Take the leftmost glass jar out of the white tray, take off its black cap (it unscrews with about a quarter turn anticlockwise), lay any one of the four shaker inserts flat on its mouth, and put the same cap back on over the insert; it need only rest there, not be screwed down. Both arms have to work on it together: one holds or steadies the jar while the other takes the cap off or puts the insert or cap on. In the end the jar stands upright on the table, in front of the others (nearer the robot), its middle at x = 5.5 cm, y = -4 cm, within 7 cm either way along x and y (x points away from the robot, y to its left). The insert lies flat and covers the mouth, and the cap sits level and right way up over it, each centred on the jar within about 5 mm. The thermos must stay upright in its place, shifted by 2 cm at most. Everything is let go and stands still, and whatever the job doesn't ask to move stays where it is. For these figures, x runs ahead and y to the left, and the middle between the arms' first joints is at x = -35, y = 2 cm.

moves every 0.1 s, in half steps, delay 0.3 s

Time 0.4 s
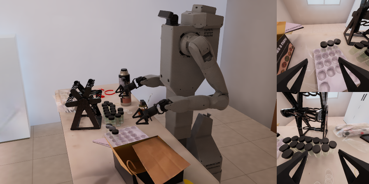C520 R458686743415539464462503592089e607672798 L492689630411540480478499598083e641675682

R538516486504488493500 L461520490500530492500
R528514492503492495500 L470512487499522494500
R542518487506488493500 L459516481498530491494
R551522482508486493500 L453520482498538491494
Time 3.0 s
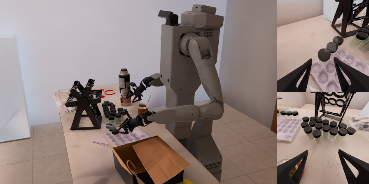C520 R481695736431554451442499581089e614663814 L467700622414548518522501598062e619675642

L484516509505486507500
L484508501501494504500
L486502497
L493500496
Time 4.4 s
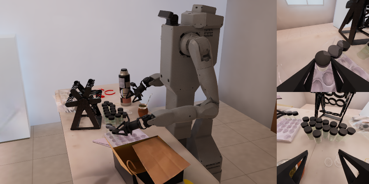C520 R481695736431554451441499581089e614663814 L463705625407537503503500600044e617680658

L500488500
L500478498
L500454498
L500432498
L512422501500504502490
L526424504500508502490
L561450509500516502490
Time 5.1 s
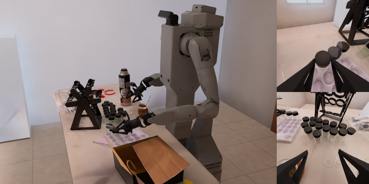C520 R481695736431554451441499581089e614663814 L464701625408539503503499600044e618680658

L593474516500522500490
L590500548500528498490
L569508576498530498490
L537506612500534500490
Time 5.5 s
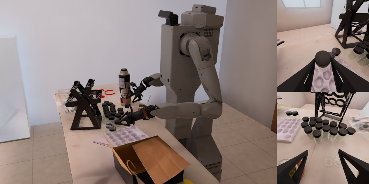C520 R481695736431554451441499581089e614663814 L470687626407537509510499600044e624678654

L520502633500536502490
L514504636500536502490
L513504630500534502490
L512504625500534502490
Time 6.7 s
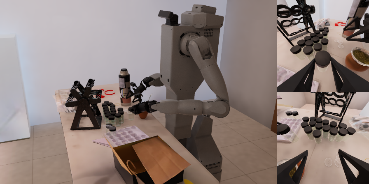C520 R481695736431554451441499581089e614663814 L487695691432538562567500574044e633674648

L493528525
L496516511
L496510501
L498508500
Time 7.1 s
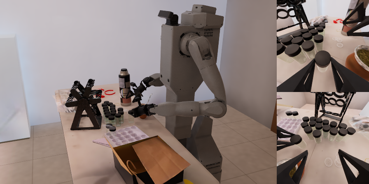C520 R481695736431554451441499581089e614663814 L486705701433539563568499573044e631676654

L498506500
L498504500
L498504500
L498504498
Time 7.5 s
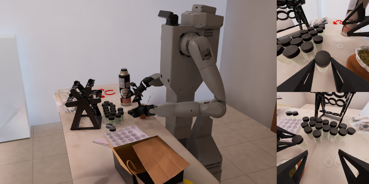C520 R481695736431554451441499581089e614663814 L486706702432537564568500573044e631676655

L500504498
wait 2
L500502498500500500515
L500502498500500500515
L500502500500500500512
L499492504
L499492504
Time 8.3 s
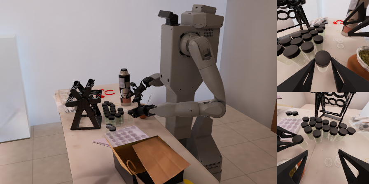C520 R481695736431554451441499581089e614663814 L485706701432537563568500573050e631676655

L500494502
L500496502
L499504504503500503500
L497510505505500505500
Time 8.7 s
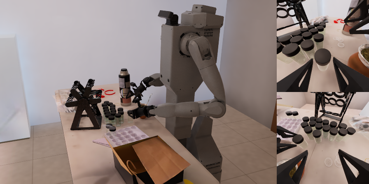C520 R481695736431554451441499581089e614663814 L485707701432538563568500574056e631676655

L492524509509500508500
L488538510510500508500
L490540510510500508500
L490536508509500508500
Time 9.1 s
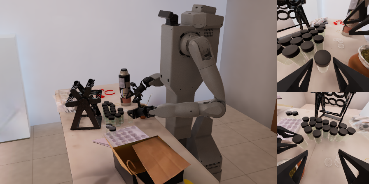C520 R481695736431554451441499581089e614663814 L485708702431534564568501573056e630677656

R503496488500496500500 L494524507505500503500
R505494477500492500500 L495514503
R510488455500482502491 L498506502500500500469
R509482441500478502491 L498500502500500502469
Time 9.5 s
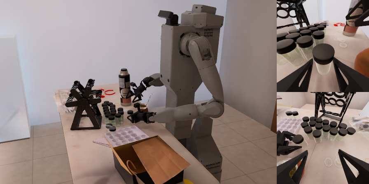C520 R482695735431554451441499581089e614663815 L483715702429527565568500574056e629678659

R509478432500474502488 L499498504500500500481
R507476432499474504494 L499498504502500500489
R506476434499476504490 L500492502502500500489
R506478434499476504494 L500486502500500500489
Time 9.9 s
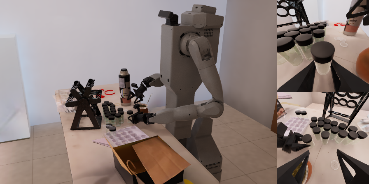C520 R485694726439554442432500573079e610665817 L483716702429526565567500574038e628678659

R503486439500480502493 L500470502
R495494450502484502500 L500454502
R488504471502492502500 L500458500
R485508483 L502472500
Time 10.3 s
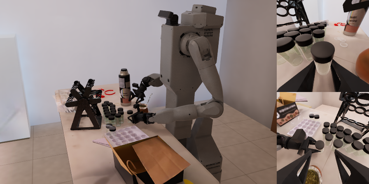C520 R489690712449552432420500560067e600669818 L483715703429527565567499574038e628678660

R489506494 L503488497
R495504497 L503496497
R497498497 L501498496
R496496499 L499498496
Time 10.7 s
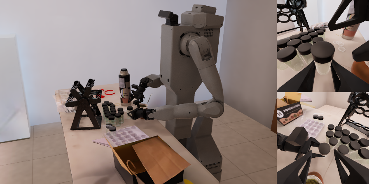C520 R487690706452553429417499556064e594672817 L482709704429526565568500574038e629678659

R496496499 L499498496
L499498496
hold
hold
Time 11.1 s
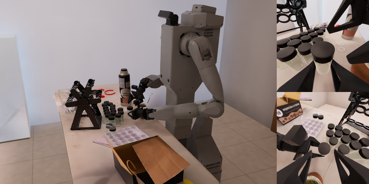C520 R487691706453553430417499555064e594672817 L483708704429526565568500574038e629678659

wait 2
R497504497
R493510492
R488516487
R486522481
R486520481500500500495
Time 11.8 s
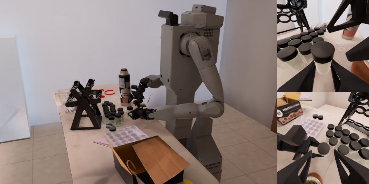C520 R487691706453553430417499555064e593672817 L483708704429526565568500574038e629678659

R487516483498500500495
R490510488
R496508491
R499504494500500500472
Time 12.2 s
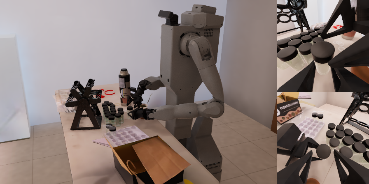C520 R485695703453554430417499555062e591674814 L483708704429526565568500574038e629678659

R501502496500500500472
R500500498500500500485
R500500498500500500489
R500500498500500500489
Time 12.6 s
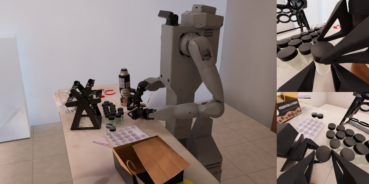C520 R483696702453553430417499555046e590675813 L483708704429526565568500574038e629678659

R500500498500500500489
R503500497500496500490 L502500498500506500490
R505500495500494500490 L505500497500512500490
R508500491500486500490 L510500492500526500490
R511498488500478500490 L511498486500534500490
R512498484500474502490 L510498482498540502490
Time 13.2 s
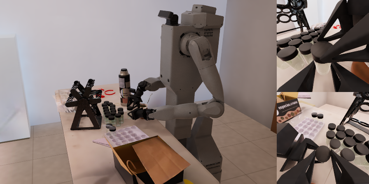C520 R483696701453553430417499555044e590675812 L483708704429526565568499574038e629678659

R509498486500474502490 L508498481498540502490
R511500486500474500490 L508498481498542502490
R511498486500474500490 L510498482500542502490
R509498486500474502490 L508498481500540502490
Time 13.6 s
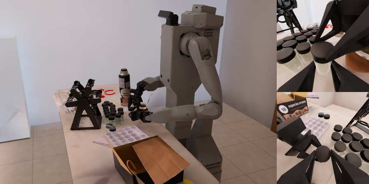C520 R486696698464553423409499542044e582675817 L486708701447526581584499555038e622677648

R507498485500474502490 L507498479498540500490
R507500485500474502490 L506498481498540500490
R507496485500474502490 L506496481500540502490
R509496486500474502490 L506496483500540502490
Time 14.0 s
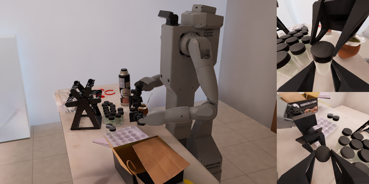C520 R490697694479553418403500525044e572675821 L489709697474526593596499528038e610675638

R509498488500474500490 L506496483500540500490
R507498487500476500490 L503496484500538500490
R504498489502478502490 L501494486500536502490e428476464
R502498492502484502490 L498494491500526502490e440470456
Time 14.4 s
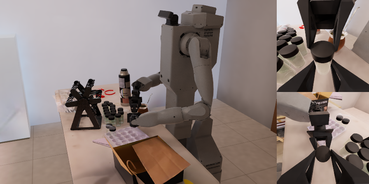C520 R493697691494553415400500506044e562674823 L493709694502526597600499498038e598673632

R502498492500488502490 L498492491500520502490
R501492494 L494490490500510502490
R500490500 L496494501e482480471
R499482504 L499496506e485476464
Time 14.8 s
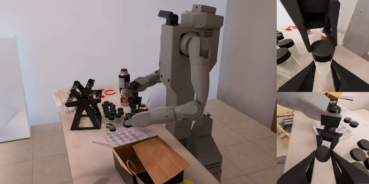C520 R494696689506553416400499492044e553673824 L495709692523526594597499476038e587669627

R500480502 L496494501
R498476500 L493492496
R500480500 L496496501
R500484502 Le488478471
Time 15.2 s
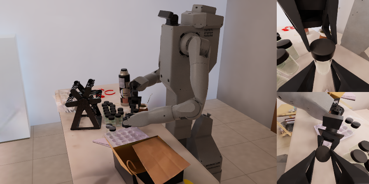C520 R495695689508554416400500490044e552673824 L495709692526526593596499473038e584666622

R500484502 Le485474464
R500482502 L498496491
R498486502 L491496484
R498490502
